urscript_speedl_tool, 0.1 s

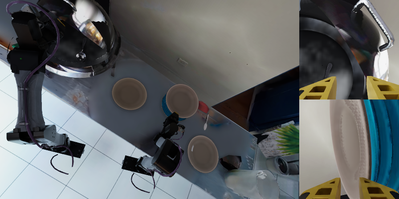R 440 876 278, 53 21 82, -12 98 -17, 16. L -245 533 503, 7 31 95, 72 -67 17, 30. Camera 988, 26 89 37, 96 -28 0

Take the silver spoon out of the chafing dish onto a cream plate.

speedl(in_tool([0.000, 0.000, 0.000, 0.00, 0.00, 0.00]), a=5) # right
rq_move(211) # right
speedl(in_tool([-0.048, -0.069, 0.011, 0.14, -0.18, 0.64]), a=5) # left
rq_move(173) # left
